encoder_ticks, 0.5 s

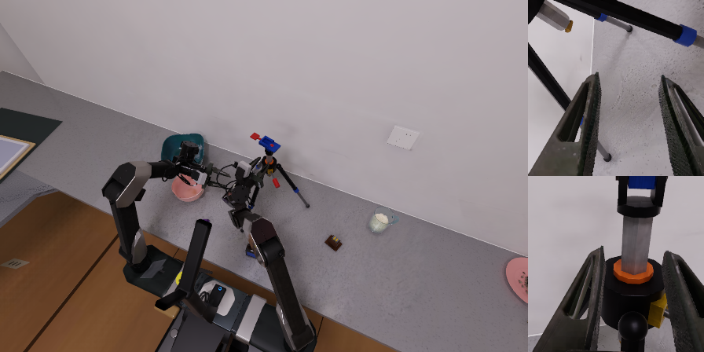R joints 55 131 -90 -77 -66 -32, 431 -6 334, 96 -23 15, -23 -97 0, 34. L joints -10 101 -63 -4 -58 79, 360 122 237, 23 -92 -31, -75 3 -66, 36. Camera -161 -277 1152, 54 24 -81, 41 -91 0
2669,3533,1027,1172,1301,1686,34,1929,3195,1335,2001,1391,2942,36

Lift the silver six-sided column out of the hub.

2668,3533,1023,1175,1303,1687,34,1961,3129,1402,1815,1277,3007,36
